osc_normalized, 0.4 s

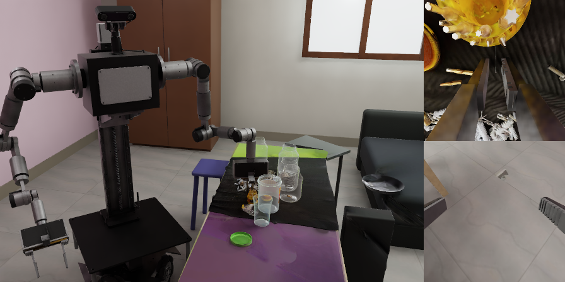R 393 -394 -48, 77 2 -64, 1 -100 -1, 92. L 377 492 16, 1 0 -100, -43 -90 -1, 13. Base. Camera 1653 -445 860, -82 47 -34, 50 87 0

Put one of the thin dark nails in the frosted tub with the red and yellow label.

[0.000, 0.000, 0.000, 0.000, 0.000, 0.000, -1.00, 0.000, 0.002, -0.019, 0.000, 0.000, 0.003, 0.73, 0.000, 0.000, 0.000]
